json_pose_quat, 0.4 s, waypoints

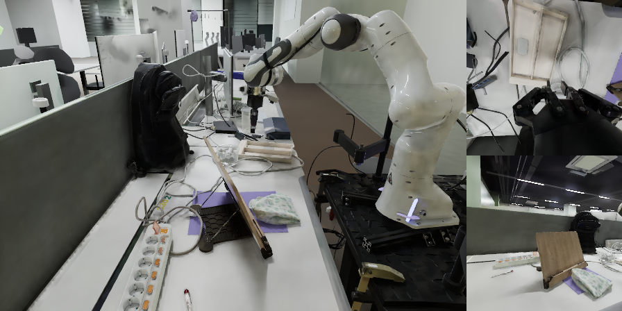R 456 -556 156, 5 4 -100, 0 100 4, 34. Camera 488 801 604, 4 -92 -40, -100 -5 0
{"arm": {"position": [0.456, -0.556, 0.156], "rotation": [0.026, 0.002, 0.999, 0.020], "gripper": 0.034}}

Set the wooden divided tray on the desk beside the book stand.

{"arm": {"position": [0.396, -0.618, 0.108], "rotation": [0.000, 0.090, 0.996, 0.003]}}
